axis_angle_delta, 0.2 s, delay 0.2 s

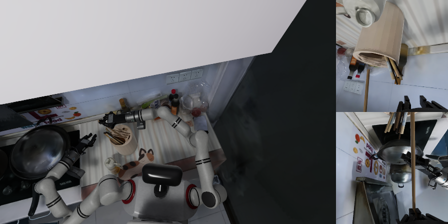R 296 333 451, -15 97 -20, -98 -17 -6, 5. L 275 426 295, 90 -28 -33, 23 96 -18, 25. Camera -86 -19 1251, 51 2 -86, 8 -100 2

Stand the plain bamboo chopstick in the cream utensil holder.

right position: -0.2 2.1 0.9; rotation: 0.39 0.83 -0.39 6.3; gripper: 0.0
left position: -0.1 0.3 -0.1; rotation: -0.55 0.47 0.69 0.6; gripper: 2.6
